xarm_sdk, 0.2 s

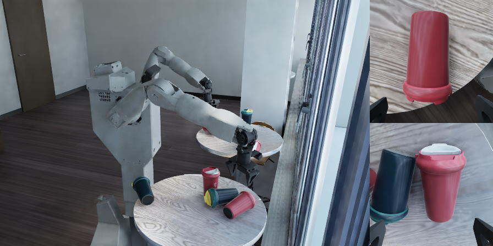R 679 -546 166, -6 11 -99, 77 -62 -11, 89. L 411 396 131, 16 -18 -97, -66 -75 3, 89. Base. Head 0 32. Camera 702 -1801 871, -20 92 -34, 98 21 0
right.set_servo_cartesian([679.0, -546.2, 166.1, -173.6, -2.7, 50.8])
right.set_gripper_position(844)
left.set_servo_cartesian([411.3, 395.7, 131.4, 178.1, -13.9, -41.0])
left.set_gripper_position(840)
base.move(0.0, 0.0, 0.0)
head.move(0.0, 32.0)

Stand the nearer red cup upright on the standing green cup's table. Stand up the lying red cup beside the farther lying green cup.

right.set_servo_cartesian([677.8, -546.6, 167.2, -173.3, -2.9, 50.7])
left.set_servo_cartesian([409.8, 395.7, 126.3, 177.8, -13.6, -41.0])
